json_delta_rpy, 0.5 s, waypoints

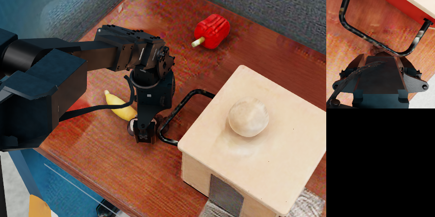R 291 87 30, 2 0 -100, -82 -58 -1, 55. Camera 4 -192 638, 43 37 -82, 66 -75 0

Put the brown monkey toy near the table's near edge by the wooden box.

{"arm": {"position": {"x": 0.0, "y": 0.0, "z": -14.0}, "rotation": {"roll": 0.0, "pitch": 0.1, "yaw": 0.7}, "grip": 1.00}}
